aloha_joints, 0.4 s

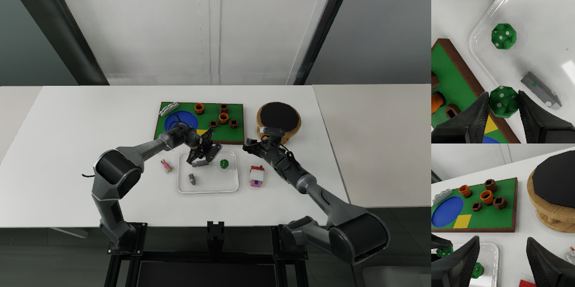R joints 22 70 -30 -28 2 54, 315 -180 169, 77 26 -59, 7 -94 -32, 59. L joints -37 106 -71 -13 38 98, 326 13 82, 23 -31 -92, -72 59 -37, 37. Camera -137 -21 907, 52 0 -86, 0 -100 0
[-0.654, 1.858, -1.245, -0.227, 0.658, 1.716, 0.37, 0.387, 1.216, -0.530, -0.494, 0.037, 0.944, 0.59]

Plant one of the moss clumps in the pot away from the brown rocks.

[-0.436, 1.971, -1.393, -0.637, 0.713, 1.915, 0.23, 0.544, 1.307, -0.613, -0.514, 0.221, 1.096, 0.60]
